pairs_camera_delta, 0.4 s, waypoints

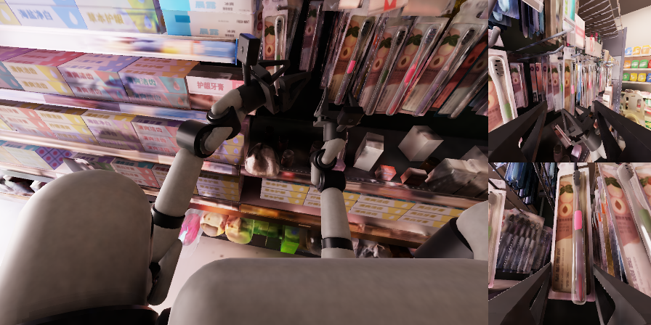R 250 -191 530, 5 -100 3, 99 5 -9, 54. L 108 -195 417, 86 -51 6, 44 65 -62, 70. Base. Camera 564, 0 -69 -72

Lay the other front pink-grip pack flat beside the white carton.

R: position x=-7 y=+29 z=-32 rotation rx=+0.1 ry=+0.0 rz=+0.0 grip=-14 | L: grip=+1 | base forward=+0 left=+0 turn_left=+0.0
